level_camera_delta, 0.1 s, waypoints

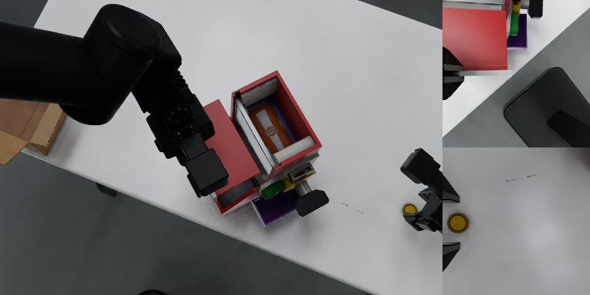R 384 1022 147, -16 98 14, 63 0 77, 48. L -45 817 200, 13 97 -21, -88 1 -48, 6. Camera 1075, 0 97 25, 100 0 0

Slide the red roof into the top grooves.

R500499501500500500499 L505501501500501501494
